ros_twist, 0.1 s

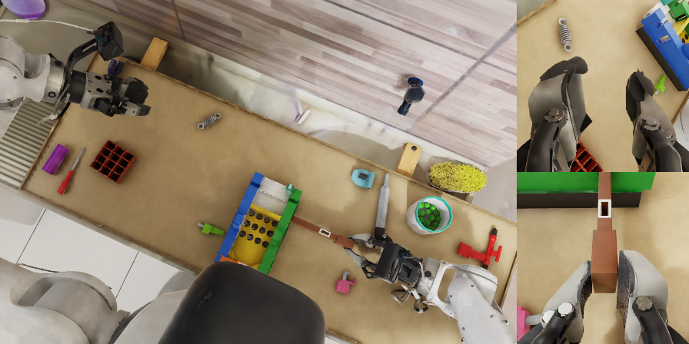R 317 -150 72, 1 97 -26, 100 -1 1, 19. L 388 332 208, 30 -77 -56, -63 -60 49, 29. Camera 189 1 1060, 19 8 -98, 40 -91 0

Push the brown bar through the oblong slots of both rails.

right_twist: {linear: {x: 0.001, y: 0.022, z: -0.002}, angular: {x: -0.01, y: -0.01, z: 0.03}}
right_gripper: {position: 0.000}
left_twist: {linear: {x: 0.000, y: 0.000, z: 0.000}, angular: {x: 0.00, y: 0.00, z: 0.00}}
left_gripper: {position: 0.030}
